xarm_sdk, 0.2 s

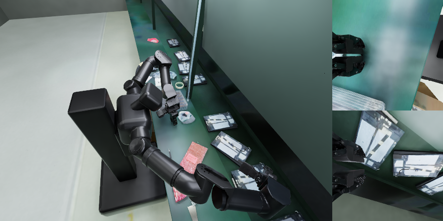R 628 -417 153, 55 39 -74, 60 43 67, 19. L 269 141 17, 8 2 -100, -22 98 1, 5. Camera 34 -578 1019, 15 65 -75, 97 -24 -1
right.set_servo_cartesian([627.9, -416.9, 153.4, 137.9, 0.1, 125.4])
right.set_gripper_position(199)
left.set_servo_cartesian([268.8, 140.9, 16.6, 179.7, 5.0, -167.5])
left.set_gripper_position(55)

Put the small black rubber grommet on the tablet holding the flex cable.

right.set_servo_cartesian([627.9, -416.9, 153.5, 137.9, 0.1, 125.3])
right.set_gripper_position(206)
left.set_servo_cartesian([280.8, 126.8, 37.7, 180.6, 5.4, -167.5])
left.set_gripper_position(0)
